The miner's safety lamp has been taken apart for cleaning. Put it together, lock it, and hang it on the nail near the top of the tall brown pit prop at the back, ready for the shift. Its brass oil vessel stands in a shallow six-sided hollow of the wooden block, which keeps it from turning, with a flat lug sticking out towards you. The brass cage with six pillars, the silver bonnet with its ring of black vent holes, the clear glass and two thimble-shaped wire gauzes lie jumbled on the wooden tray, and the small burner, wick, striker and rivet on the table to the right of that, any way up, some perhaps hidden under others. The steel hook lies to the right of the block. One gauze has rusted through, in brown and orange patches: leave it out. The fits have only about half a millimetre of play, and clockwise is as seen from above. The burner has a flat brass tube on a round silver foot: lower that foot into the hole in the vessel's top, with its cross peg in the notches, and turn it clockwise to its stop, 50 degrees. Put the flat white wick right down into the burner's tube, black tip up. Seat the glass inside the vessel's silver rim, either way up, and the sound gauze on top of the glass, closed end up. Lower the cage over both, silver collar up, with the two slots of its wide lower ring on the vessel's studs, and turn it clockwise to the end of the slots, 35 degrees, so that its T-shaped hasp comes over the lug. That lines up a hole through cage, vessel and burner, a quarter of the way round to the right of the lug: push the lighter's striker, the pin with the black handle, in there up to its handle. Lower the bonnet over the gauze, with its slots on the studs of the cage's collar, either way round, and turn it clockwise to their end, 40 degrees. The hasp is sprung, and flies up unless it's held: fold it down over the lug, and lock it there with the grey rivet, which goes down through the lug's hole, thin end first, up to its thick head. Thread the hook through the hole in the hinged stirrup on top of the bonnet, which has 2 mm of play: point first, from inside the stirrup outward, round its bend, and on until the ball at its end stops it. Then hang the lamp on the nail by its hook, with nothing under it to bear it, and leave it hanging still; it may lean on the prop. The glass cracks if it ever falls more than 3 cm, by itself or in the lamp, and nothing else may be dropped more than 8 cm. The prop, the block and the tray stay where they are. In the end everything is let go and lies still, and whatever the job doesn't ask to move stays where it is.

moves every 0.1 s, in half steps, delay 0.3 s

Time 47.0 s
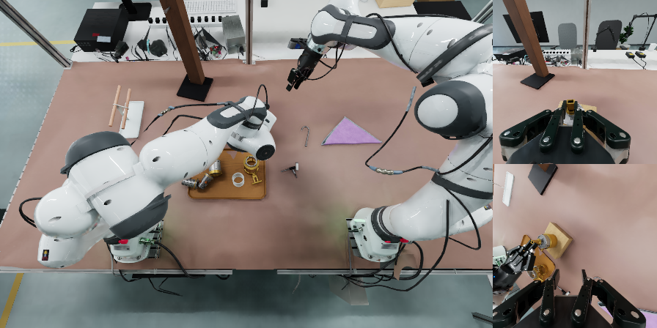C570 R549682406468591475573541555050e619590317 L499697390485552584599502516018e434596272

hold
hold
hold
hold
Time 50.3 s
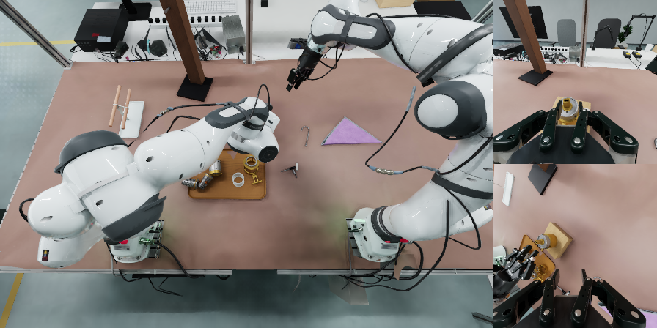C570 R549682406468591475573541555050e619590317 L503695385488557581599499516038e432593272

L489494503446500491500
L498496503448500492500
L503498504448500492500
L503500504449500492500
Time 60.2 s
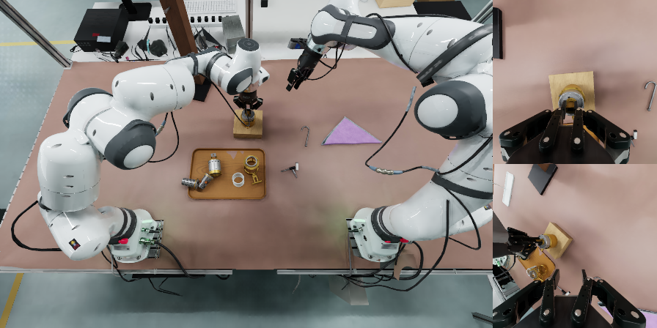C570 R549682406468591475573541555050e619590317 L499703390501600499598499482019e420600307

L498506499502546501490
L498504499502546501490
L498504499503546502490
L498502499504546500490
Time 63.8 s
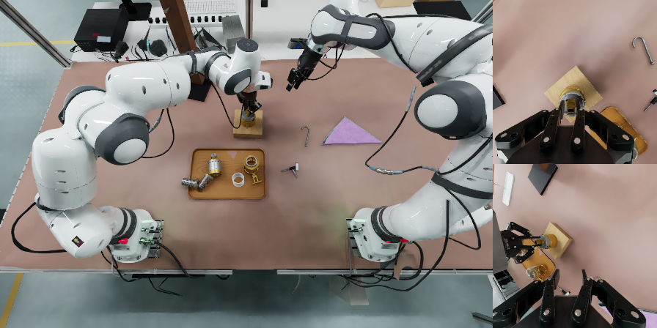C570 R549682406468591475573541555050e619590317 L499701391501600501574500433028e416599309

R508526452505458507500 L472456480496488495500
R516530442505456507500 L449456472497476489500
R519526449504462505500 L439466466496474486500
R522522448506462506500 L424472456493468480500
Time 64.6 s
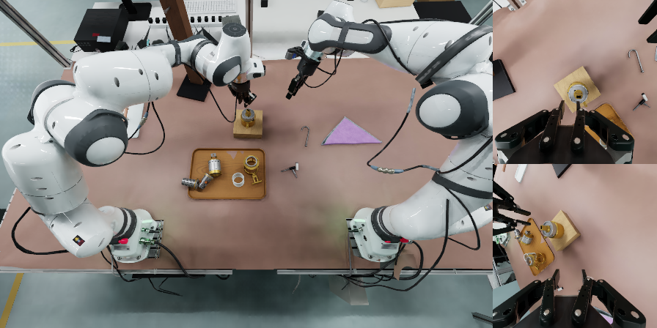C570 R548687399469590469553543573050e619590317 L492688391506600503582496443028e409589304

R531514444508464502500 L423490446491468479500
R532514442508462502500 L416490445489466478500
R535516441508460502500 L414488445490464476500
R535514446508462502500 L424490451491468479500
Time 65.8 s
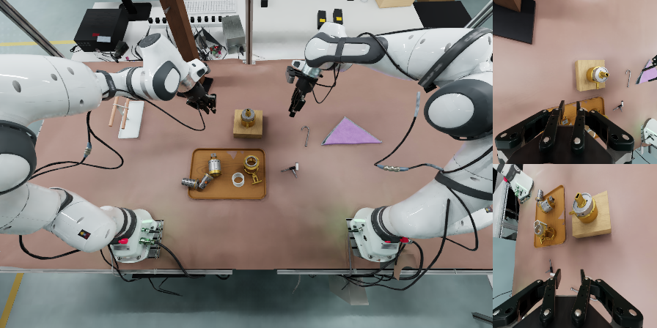C570 R549697382472586458502544590044e621588315 L457683377533594500594467491028e384569282

R544528433510448508495 L494494485500496491500
R543530430510446510495 L503496490500498491500
R543530430509446512494 L506498494501500494500
R542532432509446512500 L506498494501500494500
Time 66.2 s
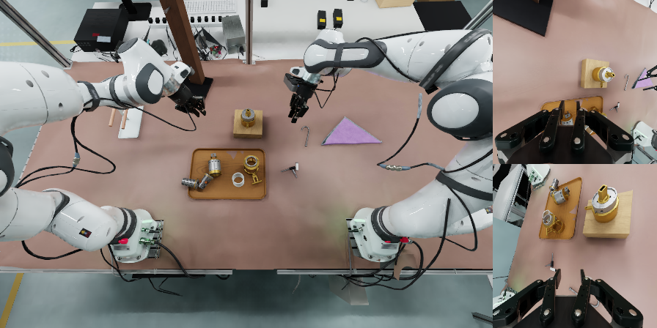C570 R550700374475585454478542588044e622587315 L448682373538593500593462501028e380567276

R544532433509446512500 L503498495
R544532433508446514500 L503498495
R543532435508446514500 L500496496
R543532435507446516500 L499496497
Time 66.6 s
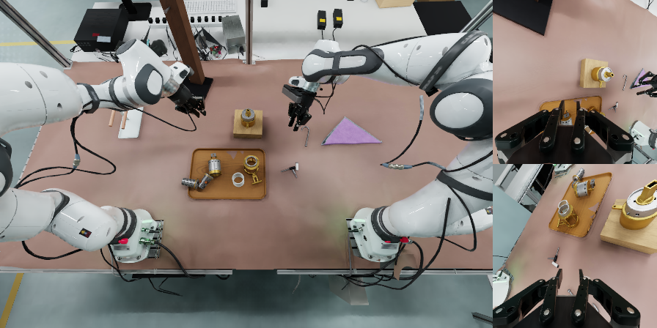C570 R552705366478583449453537580038e622587314 L449682373540592500592460502028e379567275

R542534436509446517495
R542536436508446518495
R542538436506446517494
R542540436505446519500
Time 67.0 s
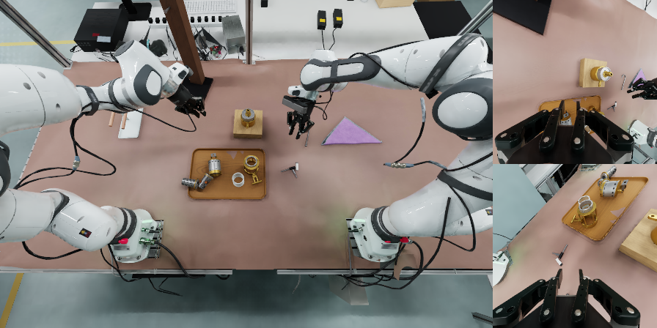C570 R553709358482581445433531568038e623587314 L449682372541591501591459502028e379567274

R539540437505446519500
R537544441504448521500
R533536457504462514500
R533536461502464513500
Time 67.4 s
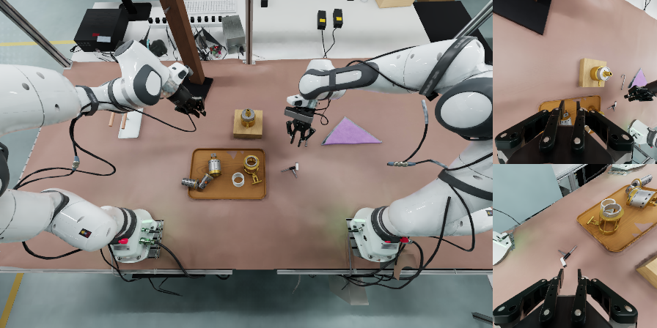C570 R555713350485579441415521549032e623587314 L449681372541591501591459501028e379567274

R533534466503466511500
R531534465502466513500
R529530473502474508500
R528528474503476506500
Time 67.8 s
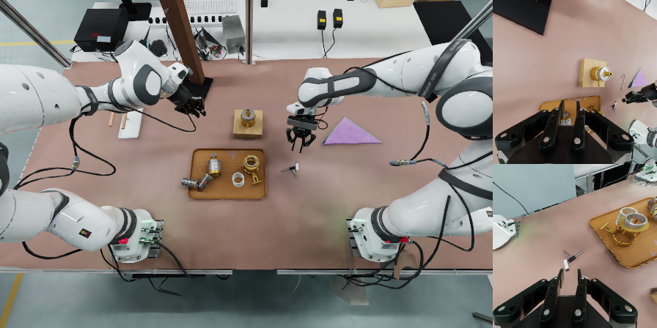C570 R556717343488578438406511531032e624587315 L449681372541591501591459502028e379567274

R528526479504478505500
R528526479504476505500
R528528479504476505500
R528528479503478506500
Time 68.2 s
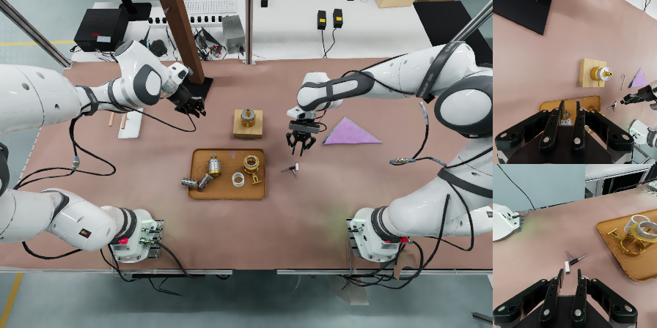C570 R557719340490576436403505522032e624588317 L449681372541591501591459502028e379567274

R528528479503478506500
R528524483503482504500
R528520486504486500500
R526516489505490498500
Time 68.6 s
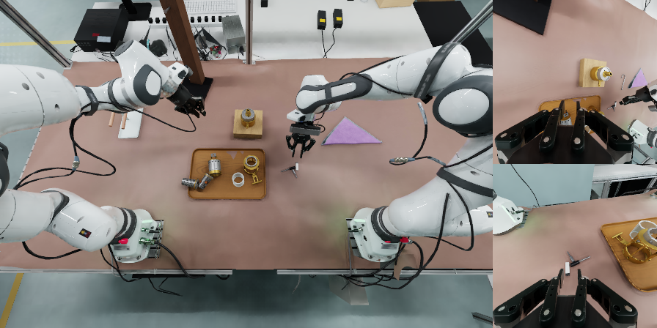C570 R557721338491575435401500514032e624589318 L449681372541591501591459502028e379567274

R525514491506492497500
R527512492506492497500
R527512492505492496500
R524510490504492497500
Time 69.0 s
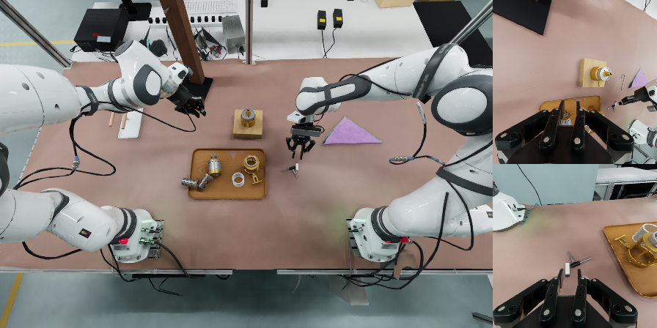C570 R557722337491575435401499512032e625590318 L449681372541591501591459502028e379567274

R517504494504496497500
R509500496
R504496500
R503494502
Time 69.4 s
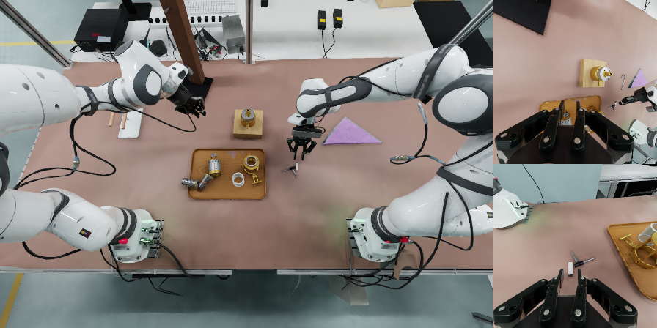C570 R560724336494576435400500509032e625590318 L449682372541591501591459502028e379567274

R503494502
R503494502
R503496499
hold
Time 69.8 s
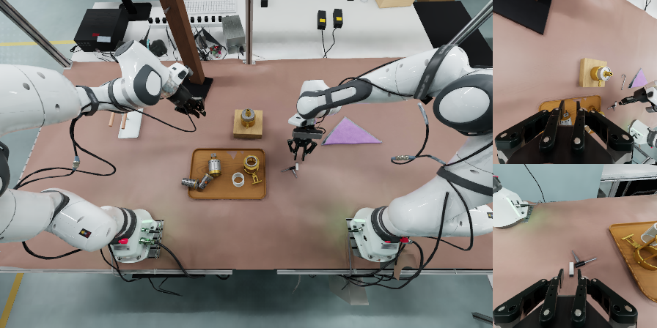C570 R560725336494576436400500509032e625590318 L449682372541591501591459502028e379567274

hold
hold
hold
hold
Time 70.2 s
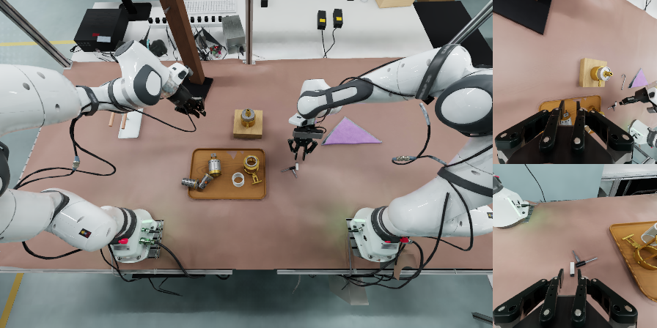C570 R561724336495577436400500508032e625589317 L449682372541591501591459502028e379567274

hold
R499508502488500500500
R500516504478500502500
R499522502469498503500
R493530505463498505500
R486538504459498507500
R483542502459498507500
R482536504467498507500
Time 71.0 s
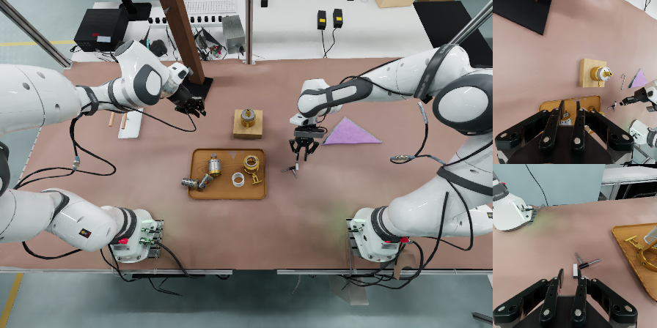C570 R563724335496573432400502508032e626592320 L449682372541591501591459502028e379567274

R484530505479498504500e508578552
R486524504486498504500e507556536
R489514503492498502500
R492504502493498501500
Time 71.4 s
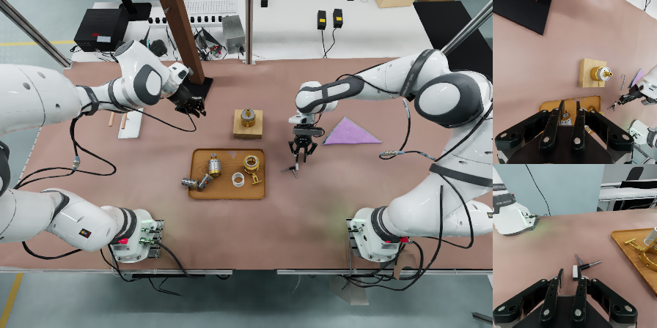C570 R562728334494561421400501508032e626601328 L449682372541591501591459502028e379567274

R494500503495498502500
R495500504
R496504503
R497508501
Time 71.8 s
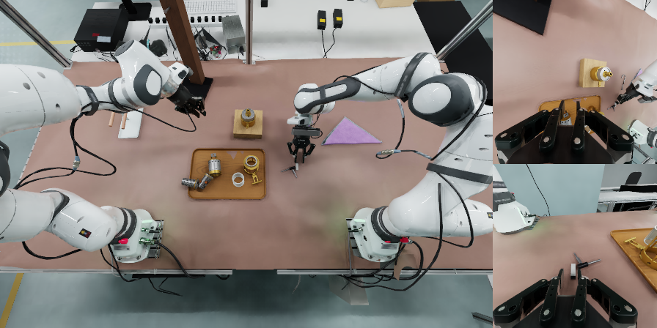C570 R561730334494559420400500508032e626605330 L449682372541591501591459502028e379567274

R496512500
R495516497
R495514497
R495512497
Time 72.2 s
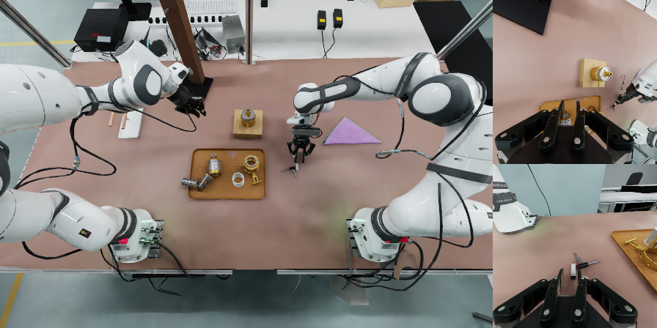C570 R561730334495559419400500507032e626606331 L449682372541591501591459502028e379567274

R494510499498502499491e514520512
R496510500498502499491e514520512
R493508501498502499487
R495508502
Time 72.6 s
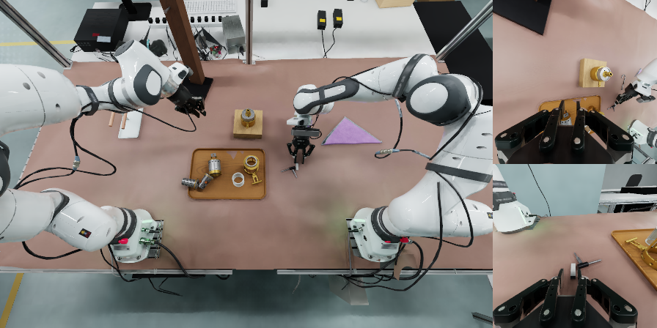C570 R561731334495558419400500506031e627607332 L449682372541591501591459502028e379567274

R493508501
R493508501
R493508501
R496508500
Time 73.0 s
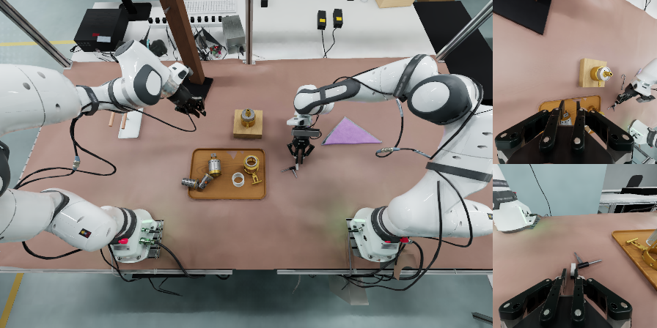C570 R561732334495558419400499506018e628608332 L449682372541591501591459502028e379567274

R497508501
R497506501
R498506499
R500506500
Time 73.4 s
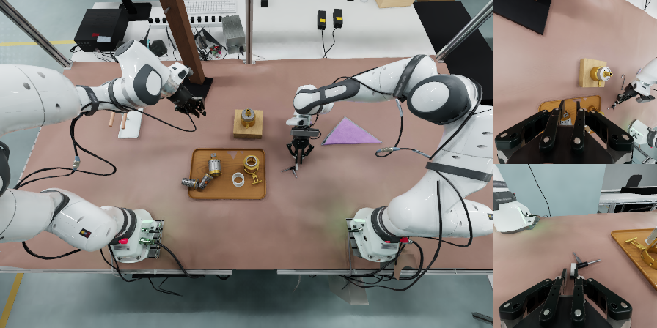C570 R561732334495558418400500507018e628609333 L449682372541591501591459502028e379567274

R500506500500500500482
R500506500502500501482
R498502499500500500484
R499500502502500501489
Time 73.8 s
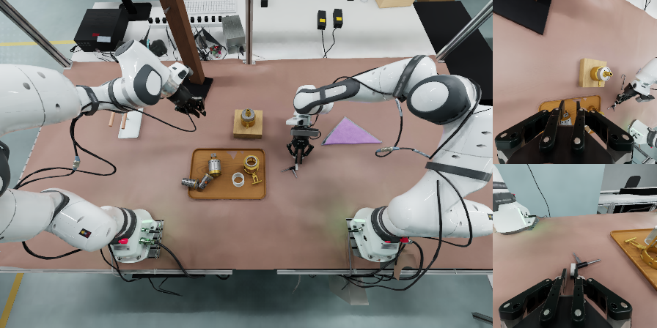C570 R561732334494557418400500507017e629609333 L449682372541591501591459502028e379567274

R499500502502500501489
R499500502502500501489
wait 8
R500496500
R502492501
R504486500
R506480501
R512470500
R514462499
R519450495
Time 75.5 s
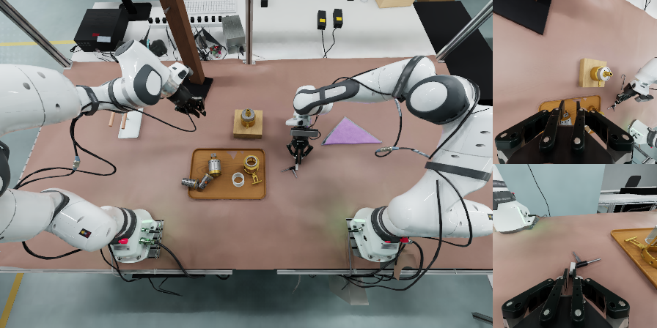C570 R560733334494557418400500507012e629610333 L449682372541591501591459502028e379567274

R523440492
R521428487e525454475
R521420482e525452471
R506422490507500488490
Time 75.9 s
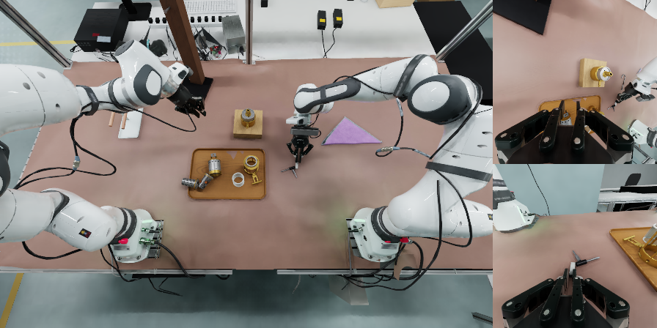C570 R561731336494559419400500508012e629609333 L449682372541591501591459502028e379567274

R492430502518502476490
R474438513530504466490
R463448521539504462490
R458454527543502460490
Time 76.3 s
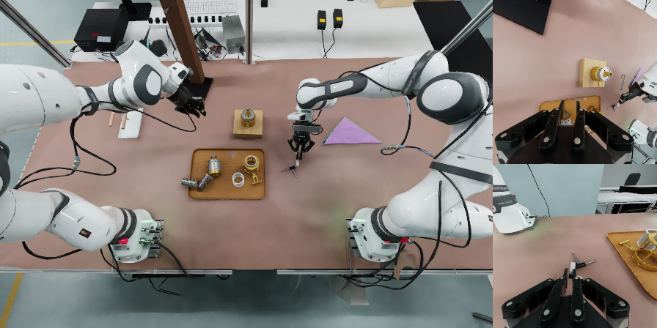C570 R559724338493562422400501509012e629604330 L449682372541591501591459502028e379567274

R457456531545504461490
R458456539544506462490
R458456550544508465490
R457454556546510466490
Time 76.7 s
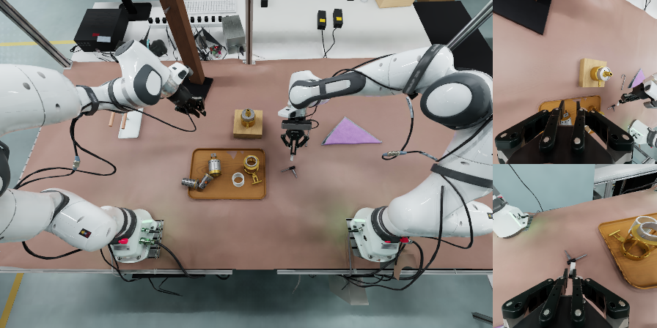C570 R551720342501575434402513513012e624598325 L449682372541591501591459502028e379567274

R454454562545512468490
R452450562547514469490
R452448562546514471490
R470458545533510477490
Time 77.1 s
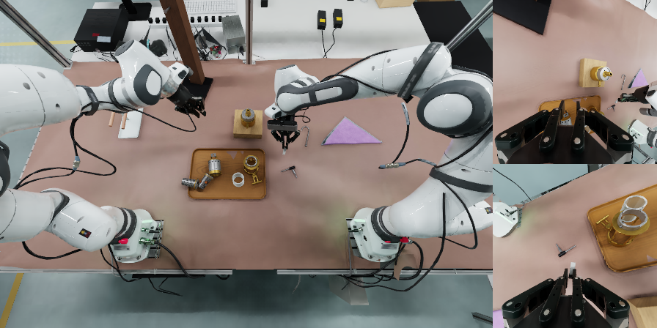C570 R542715349511588453405523522012e615593319 L449682372541591501591459502028e379567274

R470454545532512479490
R471452552534512480490
R482456545529512482490
R473450545530512482490
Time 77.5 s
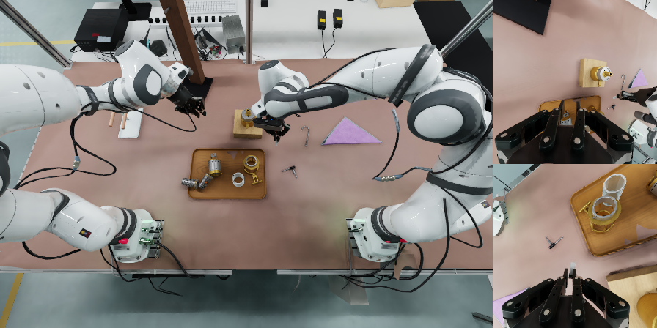C570 R531710358519595474410527534012e607593315 L449682372541591501591459502028e379567274

R468448546534512480490
R475452541529512482490
R463446546533514482490
R456442555538516480490
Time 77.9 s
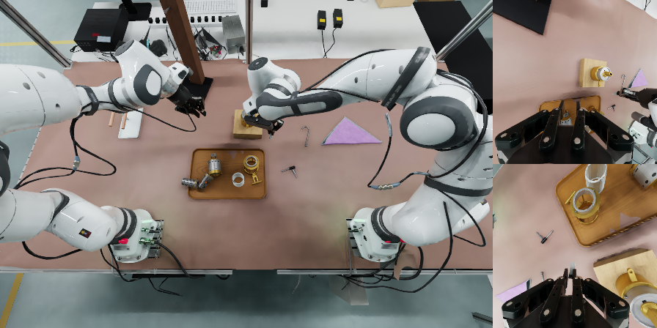C570 R525706365522597488413525542012e603593313 L449682372541591501591459502028e379567274

R445436566545518481490
R434434569546520482490
R428430568549520486490
R426430571549520486490
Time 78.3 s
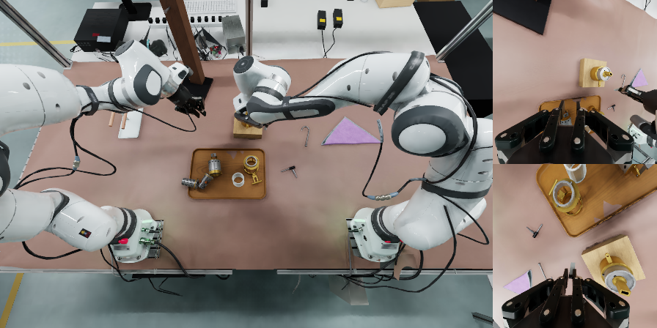C570 R518698372527596506416520551012e596594309 L449682372541591501591459502028e379567274

R435438564545518488490
R447450555537518491490
R460462544530516491490
R474470538523516492490
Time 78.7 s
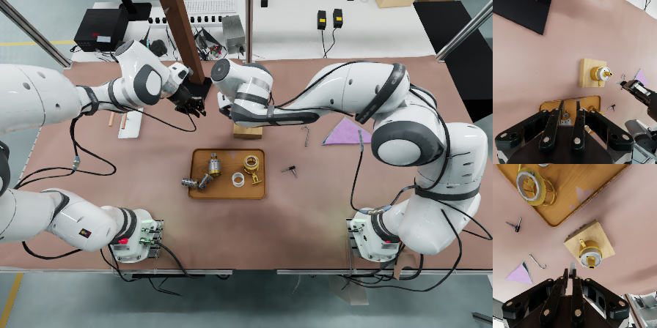C570 R506689381531591528420509560012e587600306 L449682372541591500591459502028e379567274

R486476529517514494490
R498490520510512494490
R509500512506510494490
R517506507504508493490
